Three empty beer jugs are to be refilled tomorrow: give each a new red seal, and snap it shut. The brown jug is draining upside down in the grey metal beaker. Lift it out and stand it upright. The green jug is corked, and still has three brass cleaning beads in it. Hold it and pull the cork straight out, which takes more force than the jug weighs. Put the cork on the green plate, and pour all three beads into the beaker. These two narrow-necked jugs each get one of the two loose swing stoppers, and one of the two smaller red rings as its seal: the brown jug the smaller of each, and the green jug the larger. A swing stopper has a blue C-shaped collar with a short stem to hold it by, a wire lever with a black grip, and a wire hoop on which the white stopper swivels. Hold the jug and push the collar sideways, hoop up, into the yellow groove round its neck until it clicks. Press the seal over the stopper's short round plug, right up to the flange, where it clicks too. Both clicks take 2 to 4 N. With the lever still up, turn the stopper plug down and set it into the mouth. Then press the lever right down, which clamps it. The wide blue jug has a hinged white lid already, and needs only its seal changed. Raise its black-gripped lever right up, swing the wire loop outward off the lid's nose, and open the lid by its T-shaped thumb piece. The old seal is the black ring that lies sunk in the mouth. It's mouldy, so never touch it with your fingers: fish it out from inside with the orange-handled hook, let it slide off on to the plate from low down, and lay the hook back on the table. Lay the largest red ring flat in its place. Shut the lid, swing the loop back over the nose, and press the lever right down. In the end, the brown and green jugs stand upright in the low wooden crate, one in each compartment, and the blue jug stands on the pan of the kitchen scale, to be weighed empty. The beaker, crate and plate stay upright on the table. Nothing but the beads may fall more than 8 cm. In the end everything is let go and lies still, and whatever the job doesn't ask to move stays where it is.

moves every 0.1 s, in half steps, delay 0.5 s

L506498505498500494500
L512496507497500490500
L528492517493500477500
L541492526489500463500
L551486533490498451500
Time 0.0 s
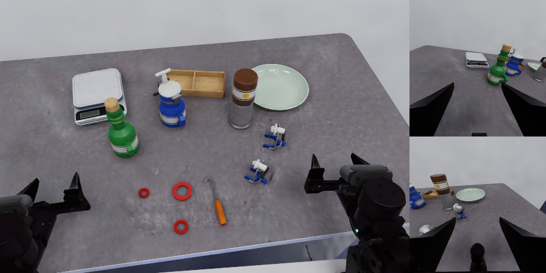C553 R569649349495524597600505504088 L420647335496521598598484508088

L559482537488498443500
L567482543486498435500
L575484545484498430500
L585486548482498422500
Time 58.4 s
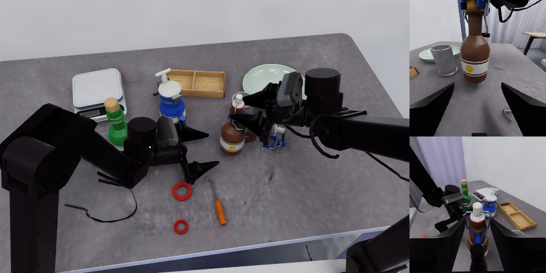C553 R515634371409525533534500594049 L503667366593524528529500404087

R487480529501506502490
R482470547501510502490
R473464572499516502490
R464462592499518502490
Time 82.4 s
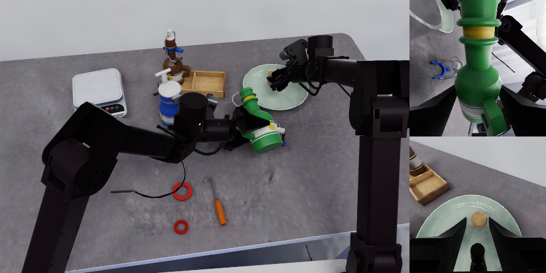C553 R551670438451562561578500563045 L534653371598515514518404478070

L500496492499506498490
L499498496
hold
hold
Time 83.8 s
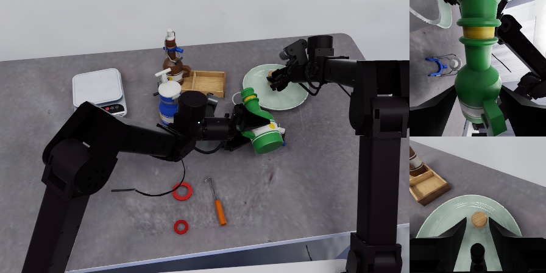C553 R551670438451562561578500563045 L535652371599513511515402485070

L503478512458496491490
L503476512460496493490
L502474514460496493490
L501478512459494493490
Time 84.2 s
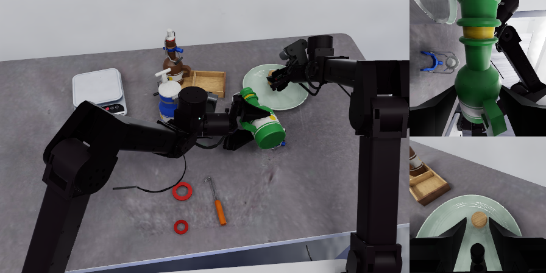C553 R551670438451562561578500563045 L535648373599511511510401508070

L500474515459494493490
L499472519459494493490
L498468523460494491490
L497470526460494491490
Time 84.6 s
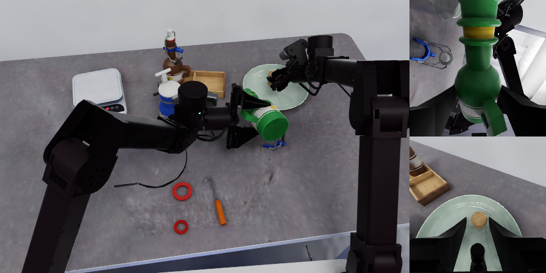C553 R551670438451562561578500563045 L536644375599508510505405529070

L497474526458494491490
L498478528459494493490
L499486532457494494490
L497488534457494494490
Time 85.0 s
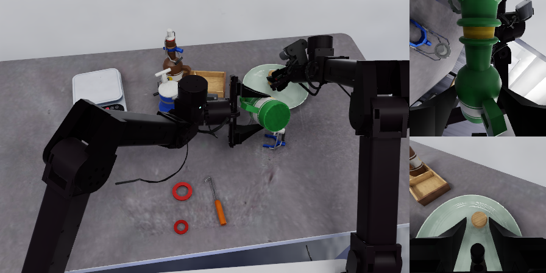C553 R551670438451562561578500563045 L536640378599506511499417555070

L495490535457494494490
L494490537457494494490
L496492530465496495490
L497496526470496496490
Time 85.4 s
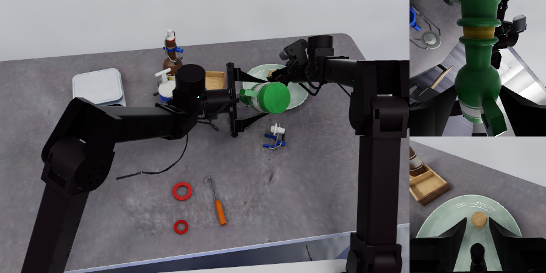C553 R551670438451562561578500563045 L535634383599503513492432573070

L498500515481498499490
L500504506490498501490
L501504504
L501504504
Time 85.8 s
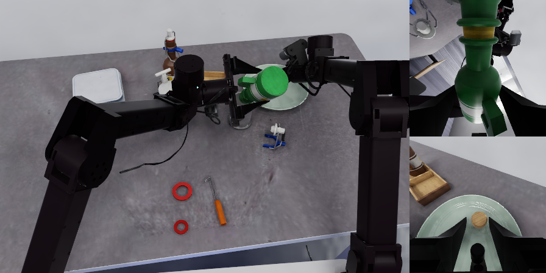C553 R551670438451562561578500563045 L534631389599501515487452587070

L501504504
L501504504
L501502504
hold
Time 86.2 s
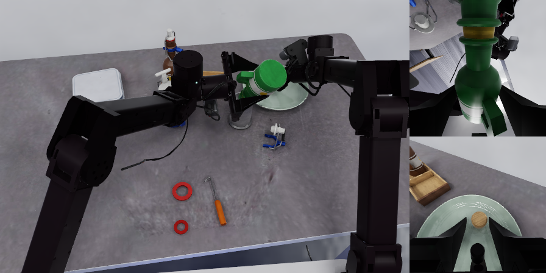C553 R551670438451562561578500563045 L534631390599502515487458590070

hold
hold
hold
hold
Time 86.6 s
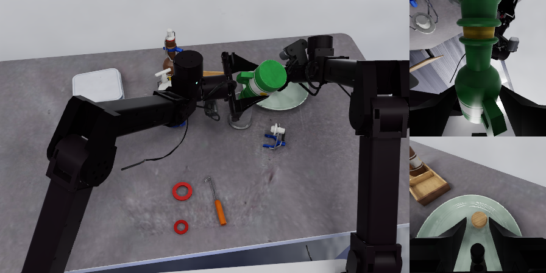C553 R551670438451562561578500563045 L534631390599502515487459590070

L502502493506500500490
L503504489511500501490
L505510474528502504490
L505510461544504508490
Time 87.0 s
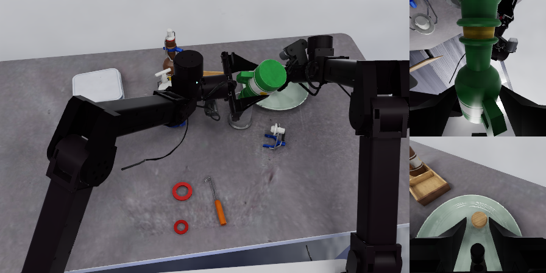C553 R551670438451562561578500563045 L534631391599502516486459590070

L508516448566508512490
L508524440581510514490
L506536442590512516490
L503542451592512517490
L500544463594512517490
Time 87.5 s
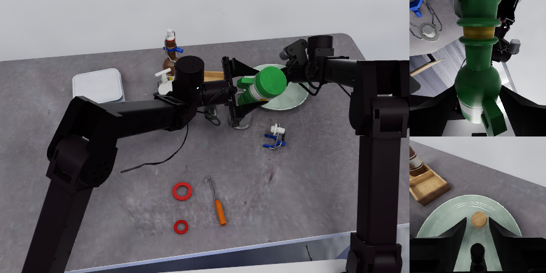C553 R551670438451562561578500563045 L535635387599504516488448585070

L497544470594512517490
L495534474596510516490
L495530474596510516490
L496516478597512518490
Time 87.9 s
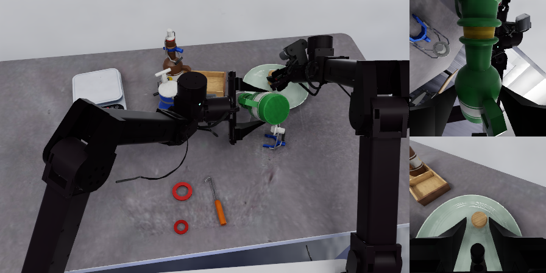C553 R551670438451562561578500563045 L536643377599508512501413550070

L497500482596512516490
R501492498 L494494485592510517490
R505484494 L491498482588508518490
R512462484 L486508475574504520490
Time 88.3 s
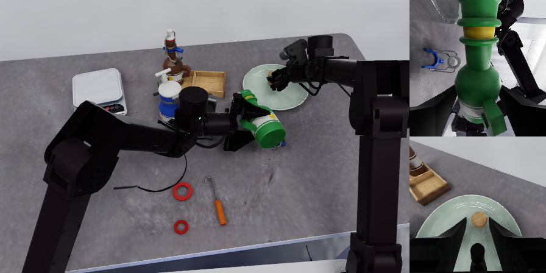C553 R551670438451562561578500563045 L535652372598514512515401497070

R516442477 L483510470566500519490
R495432460499498498500 L477512465559494518490
R469436442494496495500 L476512461559492516490
R441440423491494490500 L476510461561490516490
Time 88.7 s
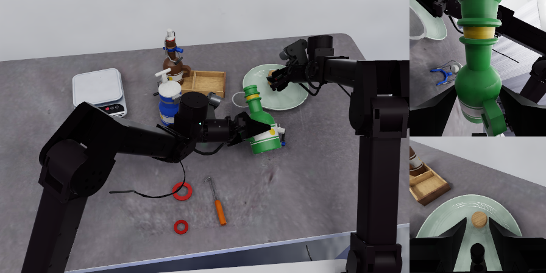C553 R551670438451563560578500563045 L534653369597519515524421444070

R423438412488494489500 L477506463561490516490
R416452403486496487500 L475504465561488516490
R417466399484496488500 L474504466561488516490
R428488410484498488500 L480510474549490511490
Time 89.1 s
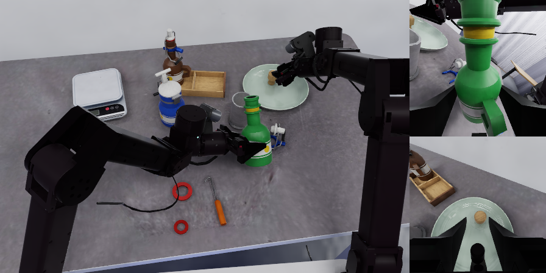C553 R551658431451564560577500563045 L529658363593525526536449422070

R438496422487498489500 L487514483538494508490
R461500445491500492500 L492514494523496502490
R477498463494502493500 L495516497512498499490
R496496485497504497500 L498508499507500496490
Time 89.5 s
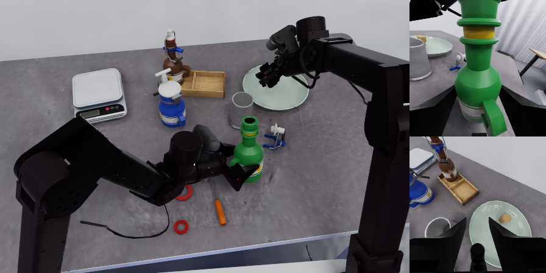C553 R534648414452571552573499568045 L524663355587526541546483413070

R500496494 L498506499
R506496498 L497506497
R504496499 L497504497
R504494499 L497504497
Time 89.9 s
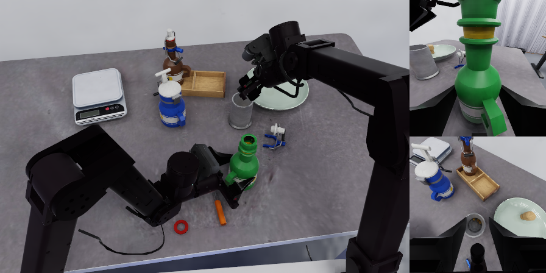C553 R524648403455577545571500570045 L523668353585523547549498413070

R504494499 L497504497
R504496499 L497504497
L497504497
L497504497
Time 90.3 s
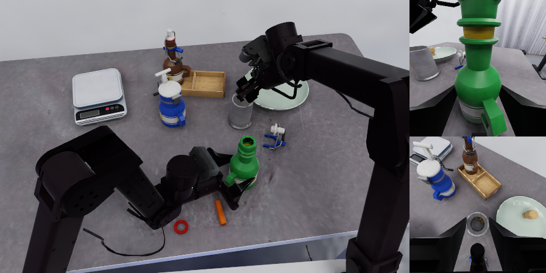C553 R523648402455577545571501570045 L523668353585520548549499413070

L497504497
L497504497
L499504498
L499504498
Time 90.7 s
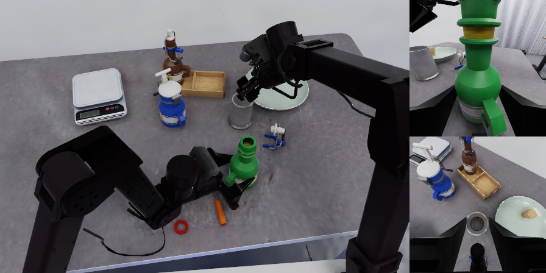C553 R524647402456577546572500570045 L523668353585520548549499413070

L499504498
L499504498
hold
hold
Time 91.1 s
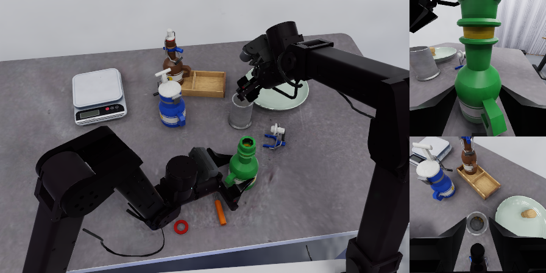C553 R524647402456577546572500569045 L523668353585520548549499413070

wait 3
R508502500500500500483
R516502499500498500483
R538500502502494499490
R552500500500488500500
R582500495500482500500
R601500490500476500500
R612500470502464499500
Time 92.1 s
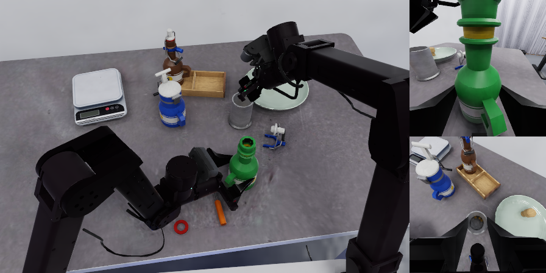C553 R526648402457578546573500569029 L523668353586520548549499413070

R606500451500454500500
R581516427501446502500
R558536413501442502500
R507574417501452502500
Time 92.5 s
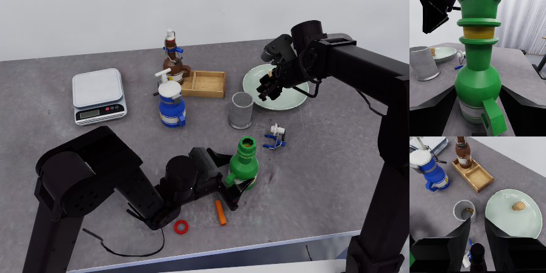C553 R542648402454578543568500573028 L523668353586520548549499413070

R472598431501464504500
R457592452503474503500
R464574469506480505500
R474550481504488505500
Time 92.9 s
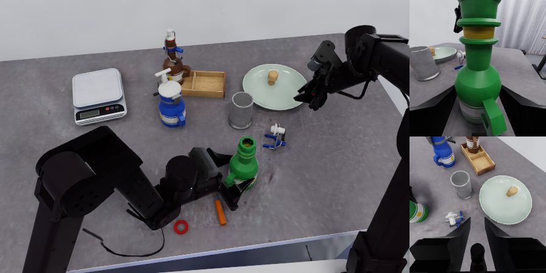C553 R561651391445579528546500589028 L523668353586520548549499413070

R479534485502490506500
R486514494502494506500
R488506495
R491500496
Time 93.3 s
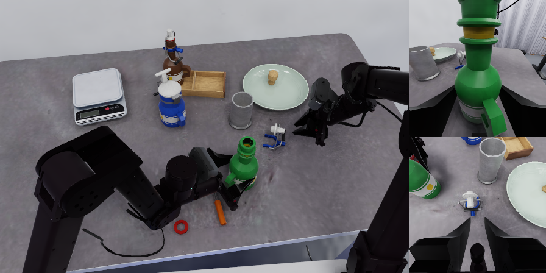C553 R557668380441579518530501595028 L523668353586520548549499413070

R490500495
R490500495
R492500494
R494500495
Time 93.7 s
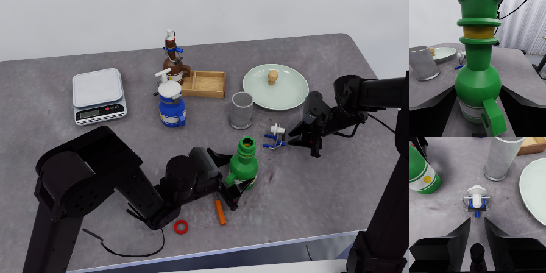C553 R556673378440578517527499596028 L523668353586520548549499413070

R497500497
hold
hold
hold
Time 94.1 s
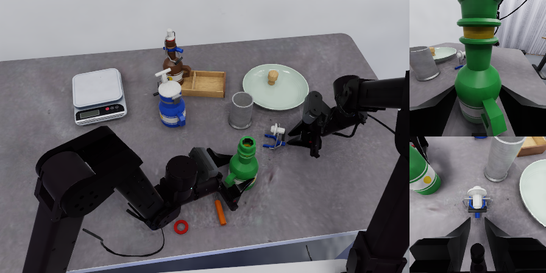C553 R555673378439578517526500596028 L523668353586520548549499413070

hold
R499508502
R499514504
R493524506502498499500
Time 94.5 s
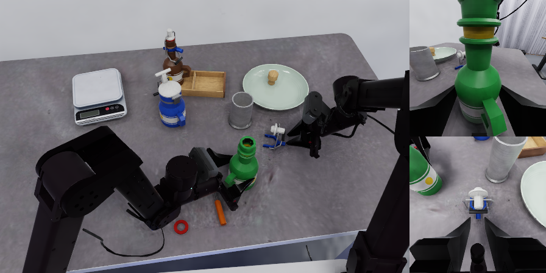C553 R554673378438577516526500597028 L523668353586520548549499413070

R488528508
R487522506
R490514507
R495506506502502499472
R499504502499502498472
R502502501499502498486
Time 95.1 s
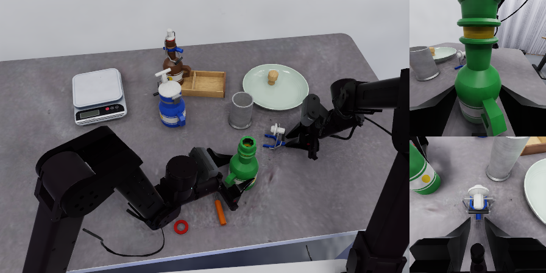C553 R553677378438577515525501597028 L523668353586520548549499413070

R502502501499502498490
R502502501499502498490
R502502501499502498490
hold
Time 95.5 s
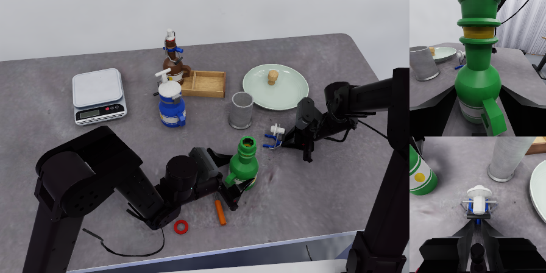C553 R552678379438577516524500597011 L523668353586520548549499413070

hold
hold
hold
hold
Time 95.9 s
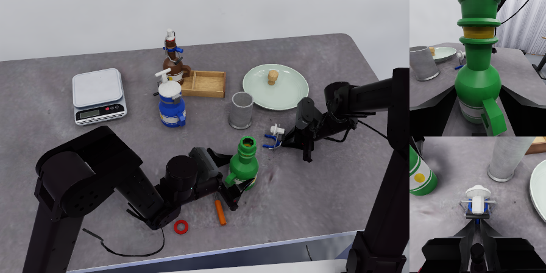C553 R551678379438577516525500597011 L523668353586520548549499413070

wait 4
R502494499
R501488498
R502466491
R496444487
R493426454500500506490
R492420423500500506490
R492420398498500507490
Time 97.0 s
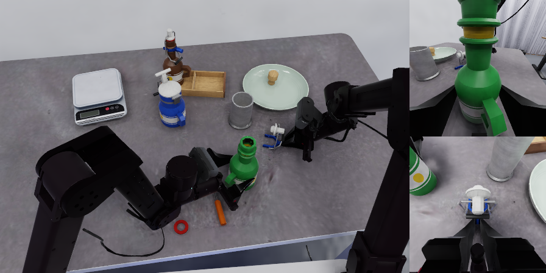C553 R552678379440578516525499597010 L523668353586520548549499413070

R492422394498500507490
R481422397500500506490
R471422400500500506490
R453432424498502507490
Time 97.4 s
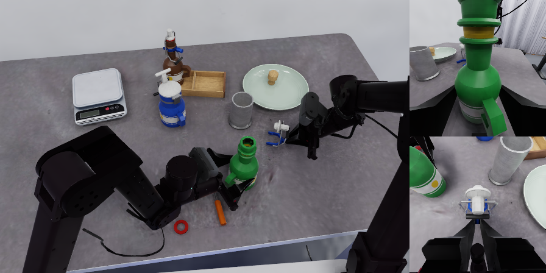C553 R553667371441579517526498597010 L523668353586520548549499413070

R443444448498504507490
R447464476498504507490
R458476491498504507490
R466486504500502506490
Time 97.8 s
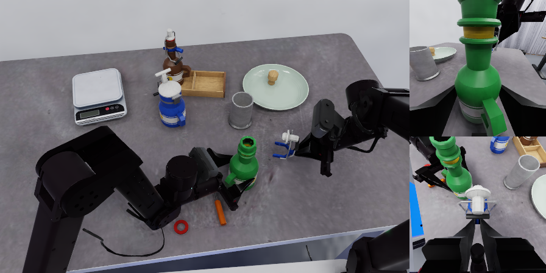C553 R551653352441579518527497596010 L523668353586520548549499413070

R467486507502500506490
R477488507502500506490
R487488506502500506490
R491486505504498507490
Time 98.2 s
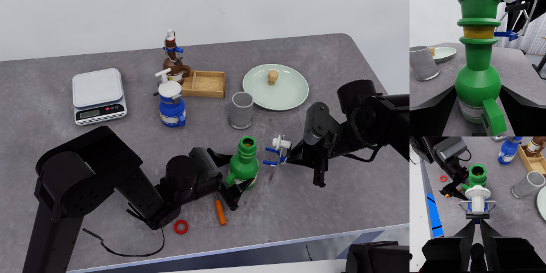C553 R542647345441579518528499596010 L523668353586520548549499413070

R492486502504498507490
R492486502504498505490
R492486502502498506490
R492488500502498506490
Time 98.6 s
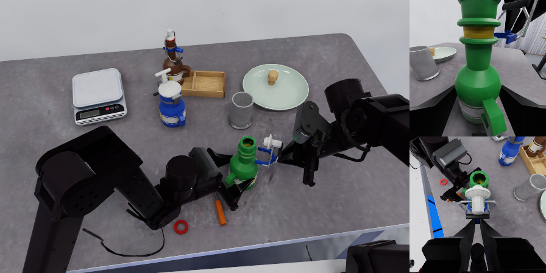C553 R539647346441579518529500596010 L523668353586520548549499413070

R494492500
R496496499
hold
hold
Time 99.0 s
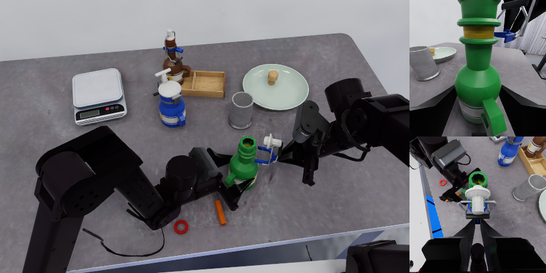C553 R539646346441578519529499596011 L523668353586520548549499413070

hold
hold
R501498502
R499498502
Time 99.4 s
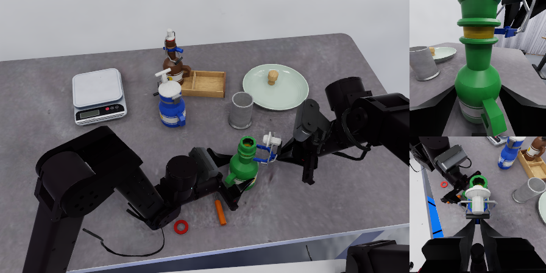C553 R538645346439577519529499596011 L523668353586520548549499413070

R499498504501498498490
R497500505
hold
R502504501
R502502501
R502502501
R504502501
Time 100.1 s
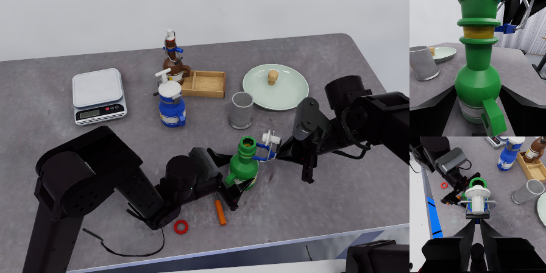C553 R537644347439577519528499596011 L523668353586520548549499413070

R502502501
hold
hold
hold
hold
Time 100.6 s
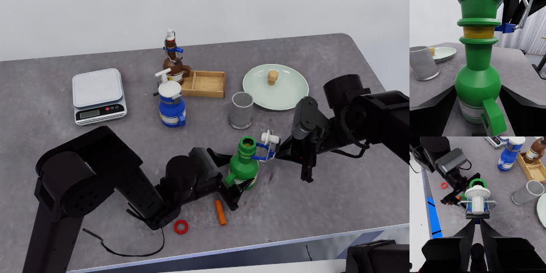C553 R537645347439577519528499596011 L523668353586520548549499413070

R496500501
R492500502
R486500502
R483500505501504502490
R481498507
R477498509
R475498507
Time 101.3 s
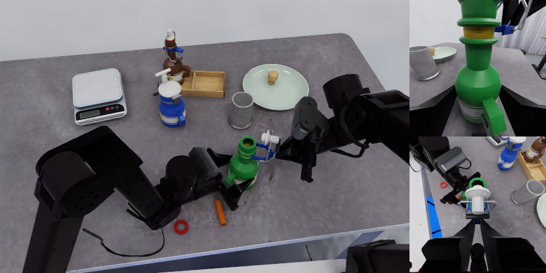C553 R537645347440578518527499596011 L523668353586520548549499413070

R477496507
R477496507
R476494509
R474494510
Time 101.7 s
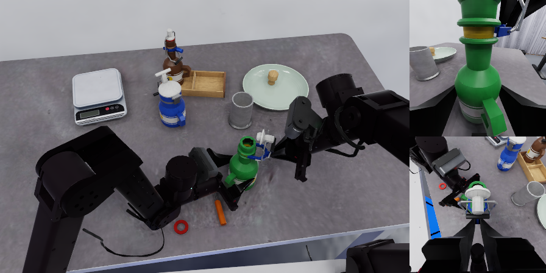C553 R534645348440578519529498596011 L523668353586520548549499413070

R474494510
R479490506
R485486504
R488490503502498506490
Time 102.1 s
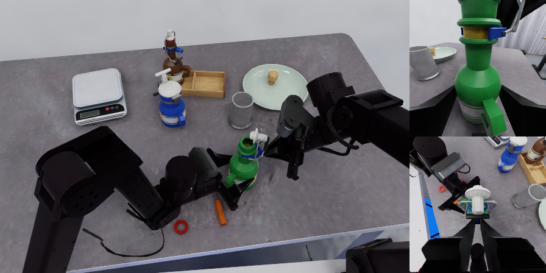C553 R531645349441578519529498596011 L523668353586520548549499413070

R492496502502498508490
R496496501502496508490
R502498499504496507490
R499498498504498505490
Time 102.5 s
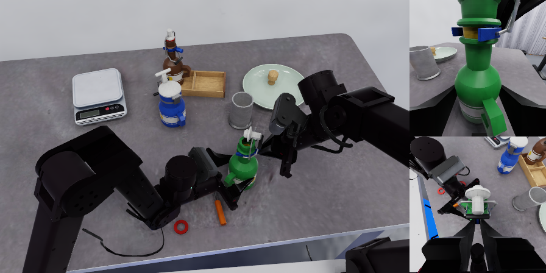C553 R529645349442579519530499595011 L522668353585520548549499413070

hold
R496498501
R496496501
R496496501
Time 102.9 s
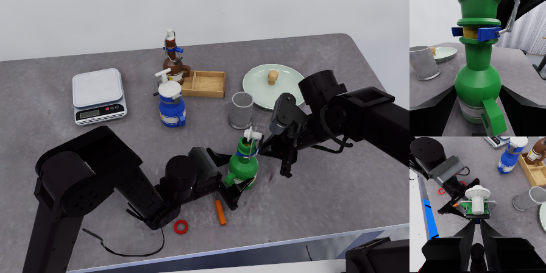C553 R529645349441578519529499596011 L523668353585520548549499413070

R496498499
R496498501
R498496501
R498496501
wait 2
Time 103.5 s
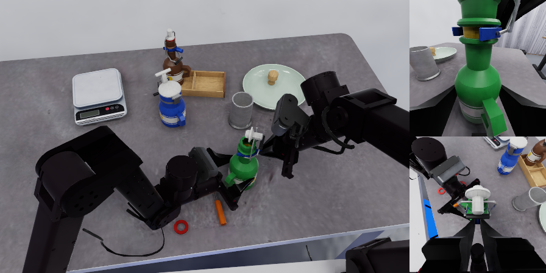C553 R530645349440578520529498596011 L523668353585520548549499413070

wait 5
R498498501501498502520 L501500502500500500519
R498498501501498502520 L501500502501500502519
R500502500499500498515 L499500502501500502516
R510512497498502492500 L495500506
R510512497498502492500 L496496507
R506510498 L496496507
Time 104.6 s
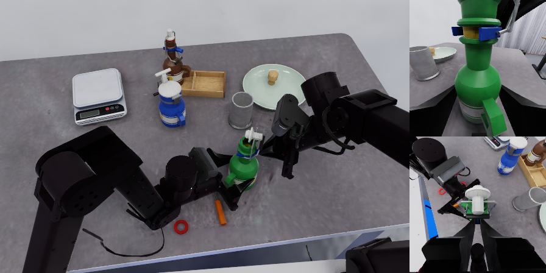C553 R529645349439577519529499596014 L523668353586520547549499413071

R504506499 L496496507
R501504498 L497498505
R502502499
R506496498 L493500498
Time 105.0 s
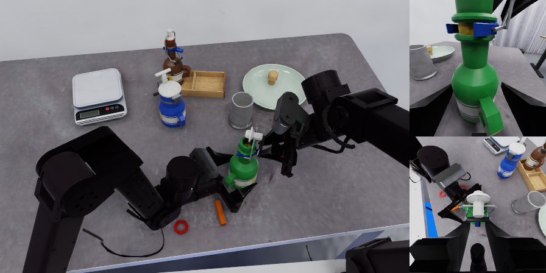C553 R529644350438576520528498596029 L523668352586521546547499412087

R512488497 L487502491
R517476495505500517500 L470498482
R519464493510500535500 L457492475
R512466490514498548500 L449488469499504504465
